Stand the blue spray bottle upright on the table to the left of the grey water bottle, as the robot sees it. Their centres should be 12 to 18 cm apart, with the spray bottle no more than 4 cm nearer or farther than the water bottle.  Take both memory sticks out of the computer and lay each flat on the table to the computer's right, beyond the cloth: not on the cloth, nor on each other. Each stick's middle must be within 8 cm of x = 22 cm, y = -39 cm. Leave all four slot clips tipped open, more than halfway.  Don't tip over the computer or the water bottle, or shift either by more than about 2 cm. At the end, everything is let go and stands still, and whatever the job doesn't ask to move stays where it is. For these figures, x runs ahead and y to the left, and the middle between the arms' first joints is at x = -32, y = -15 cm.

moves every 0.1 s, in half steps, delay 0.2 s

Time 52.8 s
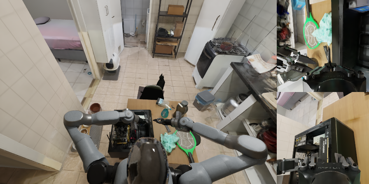C547 R541746384436566540572569502049e644654295 L533751379567572518427568498004e398671341

R493500498500500502500e507518496 L512494497501502494496
R493500496e509522496 L510494498
R495500497 L506496501
L504496501
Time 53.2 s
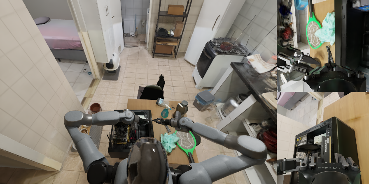C547 R540746384436565541572570502049e644655295 L535750379569571518429570498004e399671341

L504498499
L501498498
L501498498
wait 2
R495506503
R489514507
R488518509
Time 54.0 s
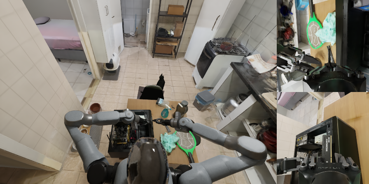C547 R539746384436565541571570502049e644656296 L535750379569570517429570498004e399672342

R488516511498502500500
R488516511e497516521
R486516510e499520521
R488516511
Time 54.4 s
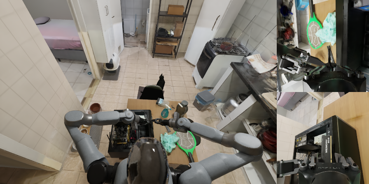C547 R537749385436565540571570501049e643657300 L535750379569570517429570499004e399671342

R488514511498502500500
R493508506
R497504503500500500471e503516503
R499502504500500498470e506520499
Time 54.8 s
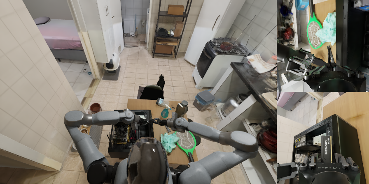C547 R534752387436565540571571499049e642659303 L535750379569570517429570498004e399671341

R501502504500500500478
R501498504500500500487
R502500501500500500487 L502498500500500498514
R500500502500500500487 L502498500500500500512
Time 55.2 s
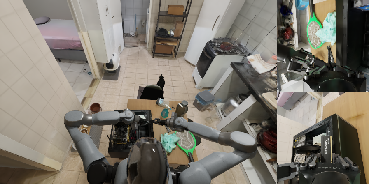C547 R534752387436565540571570500033e643661304 L535750379569570518429570498005e399671341

L500500500500500500510
hold
L494494501
L492490500
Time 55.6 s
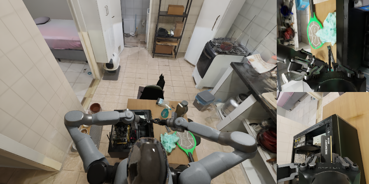C547 R534752387436565540571570500033e643661303 L535750379569570518429570498015e398671341

L490488500
Re507516494 L492490500
Re509520494 L492490502
L494492499
